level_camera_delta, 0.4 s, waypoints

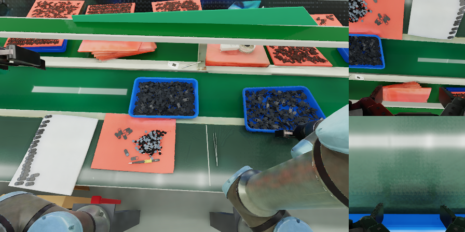R 490 734 277, 1 96 28, -100 0 6, 87. L -371 322 309, 0 87 50, -100 0 -1, 87. Camera 755, -1 89 46, 100 1 0

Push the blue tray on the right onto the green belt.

R502504546501501500501
